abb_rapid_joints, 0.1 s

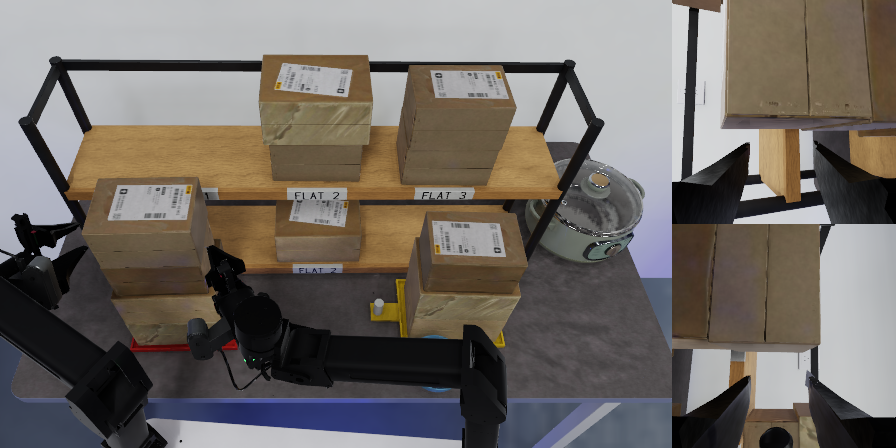R joints 80 101 84 21 49 -95, 234 169 360, 86 52 0, -1 1 100, 42. L joints 62 76 89 -90 76 159, 268 405 359, 86 -42 -30, -33 -1 -94, 45. Camera -246 -16 1084, 61 -1 -79, 2 -100 2
T_ROB_R: MoveAbsJ [80.5,101.2,84.3,21.3,48.6,-95.3], vmax, fine, tool0;
T_ROB_R: g_MoveTo 41.8;
T_ROB_L: MoveAbsJ [62.0,75.7,89.3,-89.9,75.9,159.4], vmax, fine, tool0;
T_ROB_L: g_MoveTo 45.2;

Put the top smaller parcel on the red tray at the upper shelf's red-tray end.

T_ROB_R: MoveAbsJ [78.9,103.0,87.0,20.4,47.2,-95.1], vmax, fine, tool0;
T_ROB_R: g_MoveTo 40.9;
T_ROB_L: MoveAbsJ [61.7,75.1,88.7,-88.9,75.8,158.1], vmax, fine, tool0;
T_ROB_L: g_MoveTo 46.1;
